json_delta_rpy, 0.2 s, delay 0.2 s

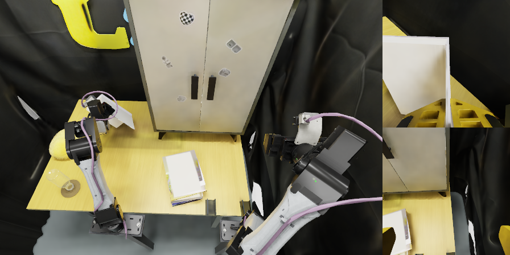R 188 -305 619, 83 -1 -56, -1 -100 0, 94. L 560 456 269, 87 28 -40, 47 -71 53, 2. Camera -140 -31 1123, 57 2 -82, 5 -100 2

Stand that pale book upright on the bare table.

{"left": {"position": {"x": -1.1, "y": -0.6, "z": -4.4}, "rotation": {"roll": -0.4, "pitch": 1.0, "yaw": 0.0}, "grip": 0.00}}
